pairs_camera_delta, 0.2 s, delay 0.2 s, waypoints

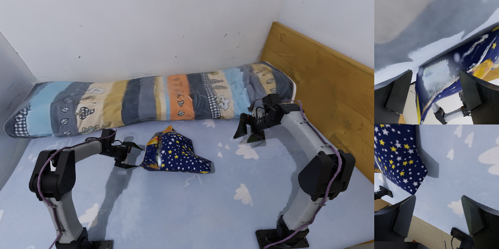R 270 65 778, -52 34 78, 85 28 45, 87. L -276 186 895, 57 36 74, 21 -93 29, 87. Camera 812, 0 -68 -73

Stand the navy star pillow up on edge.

R: position x=-62 y=-5 z=+48 rotation rx=-4.6 ry=-11.9 rz=+8.0 | L: position x=+2 y=-49 z=-10 rotation rx=+20.2 ry=+11.4 rz=+3.3
